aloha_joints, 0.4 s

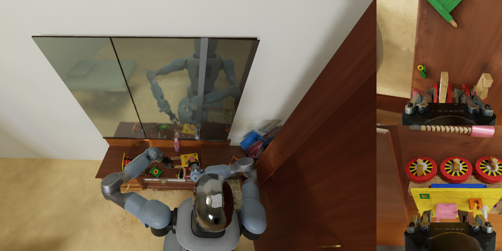R joints 13 75 -82 96 -73 -11 -68, 547 64 97, 76 11 -64, -16 99 -1, 51. L joints -10 -27 59 -86 145 -19 -51, 486 232 97, 12 -49 -86, 98 21 1, 38. Camera -124 76 1340, 66 2 -75, 3 -100 0
[-0.167, -0.475, 1.038, -1.510, 2.532, -0.329, -0.897, 0.37, 0.230, 1.311, -1.423, 1.680, -1.270, -0.193, -1.179, 0.49]

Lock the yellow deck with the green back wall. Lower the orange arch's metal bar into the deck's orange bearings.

[-0.019, -0.231, 1.023, -1.621, 2.315, -0.334, -0.611, 1.00, 0.356, 1.209, -1.457, 1.851, -1.252, 0.062, -1.146, 0.23]
